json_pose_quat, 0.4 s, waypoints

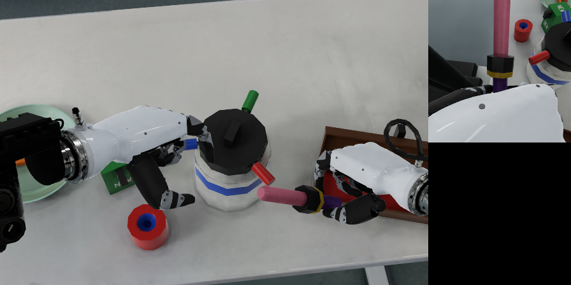R 349 -113 167, -15 67 -72, 98 17 -6, 16, tips -26 120 184, -32 163 205, -38 125 157, -59 130 148, -79 136 140. L 344 61 302, -36 -62 -70, 87 -49 -2, 50, tips 9 107 196, 10 190 202, 23 127 151, 45 133 145, 66 138 140. Camera 82 64 888, 47 -4 -88, -8 -100 0
{"right": {"position": [0.349, -0.113, 0.167], "rotation": [0.299, -0.607, -0.703, -0.219], "gripper": 0.016, "thumb": [-0.026, 0.120, 0.184], "index": [-0.032, 0.163, 0.205], "middle": [-0.038, 0.125, 0.157], "ring": [-0.059, 0.130, 0.148], "little": [-0.079, 0.136, 0.140]}, "left": {"position": [0.344, 0.061, 0.302], "rotation": [0.189, 0.794, 0.471, -0.336], "gripper": 0.050, "thumb": [0.009, 0.107, 0.196], "index": [0.010, 0.190, 0.202], "middle": [0.023, 0.127, 0.151], "ring": [0.045, 0.133, 0.145], "little": [0.066, 0.138, 0.140]}}

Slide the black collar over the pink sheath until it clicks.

{"right": {"position": [0.368, -0.204, 0.078], "rotation": [0.199, -0.732, -0.648, -0.068], "gripper": 0.000, "thumb": [-0.026, 0.119, 0.185]}, "left": {"rotation": [0.186, 0.793, 0.472, -0.338], "gripper": 0.056, "thumb": [0.009, 0.108, 0.196], "index": [0.010, 0.189, 0.202]}}
